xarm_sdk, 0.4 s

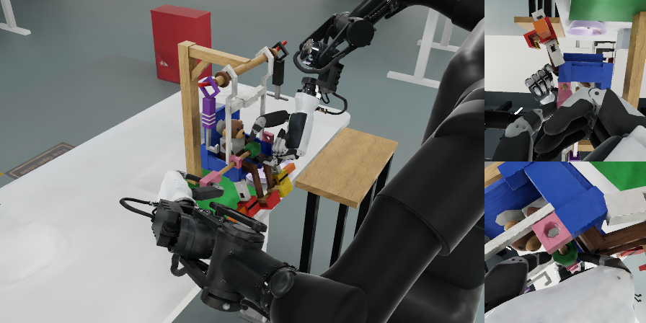R 418 24 177, 61 75 -25, -53 16 -83, 32, tips -3 103 203, -6 158 209, -16 119 142, -33 121 143, -50 129 144. L 429 176 176, -3 -99 -15, 100 -2 -3, 19, tips 40 112 198, 44 155 201, 41 120 137, 59 124 134, 77 131 132. Camera -9 727 686, 46 -70 -55, -83 -55 1
right.set_servo_cartesian([418.1, 23.5, 176.6, -106.9, 29.7, -48.0])
right.set_gripper_position(275)
right.move_thumb(-3.3, 103.4, 203.5)
right.move_index(-5.9, 158.1, 209.4)
right.move_middle(-15.6, 118.9, 142.4)
right.move_ring(-32.6, 121.5, 142.7)
right.move_little(-50.4, 129.2, 144.1)
left.set_servo_cartesian([429.1, 176.0, 176.5, -168.3, 81.3, 100.1])
left.set_gripper_position(166)
left.move_thumb(40.5, 112.0, 197.8)
left.move_index(43.9, 155.2, 201.2)
left.move_middle(41.4, 120.1, 136.5)
left.move_ring(58.5, 123.5, 134.1)
left.move_little(76.6, 131.0, 132.0)

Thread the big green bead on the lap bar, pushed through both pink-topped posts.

right.set_servo_cartesian([418.2, 23.5, 176.6, -106.9, 29.7, -47.9])
right.set_gripper_position(0)
right.move_thumb(-3.3, 103.2, 203.5)
right.move_index(-5.9, 158.0, 209.4)
right.move_ring(-32.6, 121.5, 142.6)
left.set_servo_cartesian([428.5, 167.6, 176.6, -168.0, 81.3, 100.3])
left.set_gripper_position(0)
left.move_thumb(40.5, 111.9, 197.8)
left.move_index(43.8, 154.3, 200.8)
